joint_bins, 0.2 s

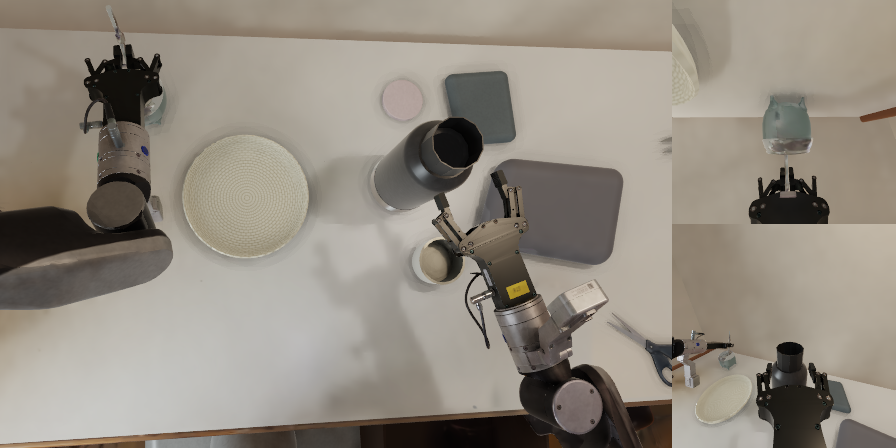R joints -49 39 13 -126 36 -13 4, 379 -252 247, 94 35 -1, 35 -94 0, 69. L joints -86 25 133 -90 70 36 -59, 581 164 126, 90 10 -41, -11 99 0, 7. Camera 279 5 867, 10 -15 -98, -3 -99 15

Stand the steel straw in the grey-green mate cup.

128 128 128 128 128 128 128 255 134 131 121 129 134 124 126 0
